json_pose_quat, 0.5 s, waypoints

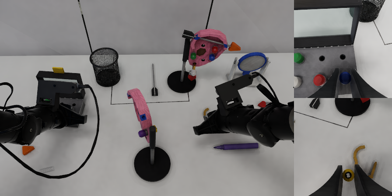R 379 -169 58, 59 25 -77, 39 -92 0, 16. L 409 228 57, 69 -13 -71, -19 -98 0, 15. Camera 2 0 623, 62 0 -78, -1 -100 -1
{"right": {"position": [0.379, -0.169, 0.058], "rotation": [0.069, -0.922, -0.187, -0.332], "gripper": 0.016}, "left": {"position": [0.409, 0.228, 0.057], "rotation": [0.034, 0.920, -0.088, 0.380], "gripper": 0.015}}

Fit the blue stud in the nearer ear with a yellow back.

{"right": {"position": [0.375, -0.180, 0.105], "rotation": [0.094, -0.964, -0.004, -0.249], "gripper": 0.000}, "left": {"position": [0.402, 0.198, 0.099], "rotation": [0.108, 0.913, 0.013, 0.393], "gripper": 0.000}}
